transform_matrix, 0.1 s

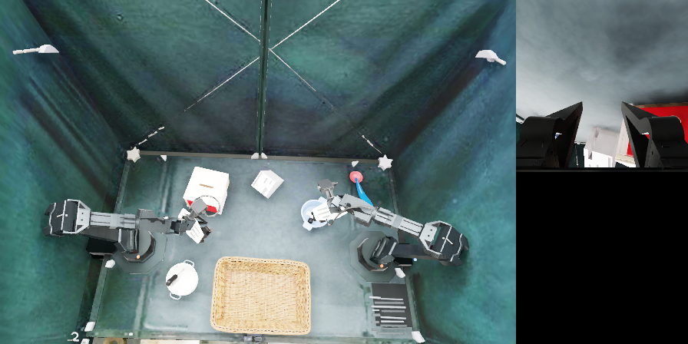R 125 -258 86, 9 15 -98, -35 93 11, 31. L 73 191 54, 23 -60 -77, 73 63 -27, 42. Camera -281 14 1317, 43 -1 -90, 4 -100 2
right matrix: -0.932 -0.350 0.090 0.125 -0.335 0.931 0.147 -0.258 -0.136 0.107 -0.985 0.086; gripper: 0.031
left matrix: -0.642 0.730 0.233 0.073 0.497 0.628 -0.599 0.191 -0.584 -0.269 -0.766 0.054; gripper: 0.042

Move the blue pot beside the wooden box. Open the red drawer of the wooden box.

right matrix: -0.964 -0.266 0.010 0.149 -0.261 0.952 0.158 -0.282 -0.052 0.149 -0.987 0.089; gripper: 0.030
left matrix: -0.690 0.666 0.284 0.082 0.471 0.710 -0.523 0.193 -0.550 -0.227 -0.804 0.056
